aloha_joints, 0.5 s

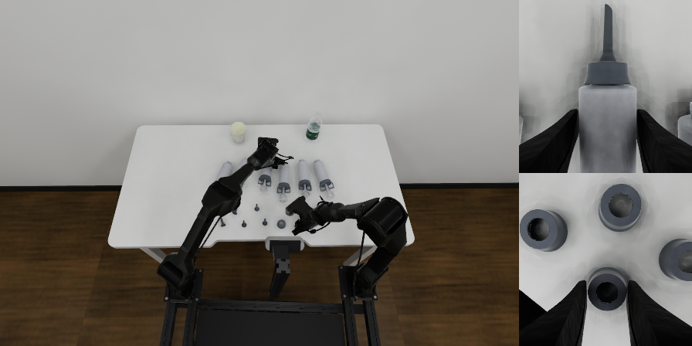R joints 41 100 -32 1 12 -1, 210 -125 18, 17 18 -97, 64 -77 -3, 32. L joints -33 150 -132 12 61 -31, 487 2 24, 30 -2 -95, -14 -99 -2, 48. Camera -164 45 1079, 50 -1 -87, -1 -100 0
[-0.580, 2.610, -2.302, 0.202, 1.059, -0.546, 0.50, 0.712, 1.754, -0.565, 0.010, 0.213, -0.024, 0.33]

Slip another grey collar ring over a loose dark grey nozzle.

[-0.551, 2.463, -2.201, 0.181, 1.083, -0.462, 0.65, 0.834, 1.664, -0.792, -0.001, 0.543, 0.000, 0.21]
